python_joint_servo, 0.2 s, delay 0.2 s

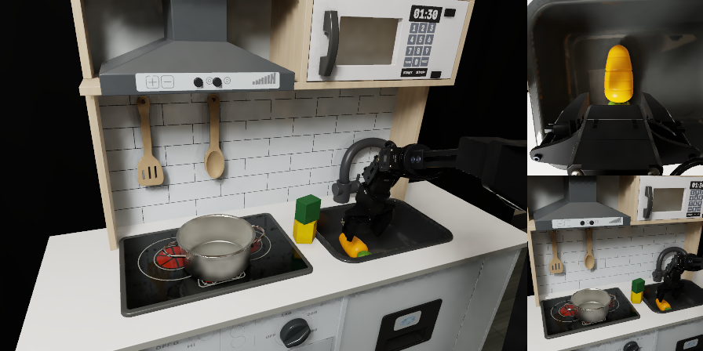R joints -19 7 15 4 52 -15, 339 -109 73, 27 -4 -96, -10 -100 1, 54. Camera -94 294 419, 84 -38 -40, -40 -92 4
arm.servo_j([-0.331, 0.126, 0.256, 0.070, 0.909, -0.270])
arm.gripper.move(0.054)

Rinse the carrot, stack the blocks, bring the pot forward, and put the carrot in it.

arm.servo_j([-0.351, 0.163, 0.233, 0.089, 0.904, -0.299])
arm.gripper.move(0.055)
